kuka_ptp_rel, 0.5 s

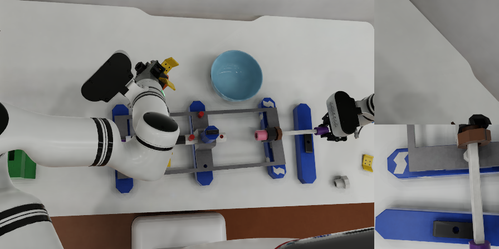R joints 70 75 -28 58 -25 35 -95, 326 -340 79, -5 1 -100, 100 6 -5, 22. L joints -61 -80 -18 -106 -23 67 28, 439 162 199, 63 -1 -78, 55 -69 46, 22. Camera 153 197 892, 23 -17 -96, -5 -98 17

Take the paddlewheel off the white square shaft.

R: GRIP(0.0)
L: PTP_REL {A1 7.66, A2 0.83, A3 9.58, A4 -2.02, A5 19.74, A6 2.72, A7 -0.88}
L: GRIP(0.0)
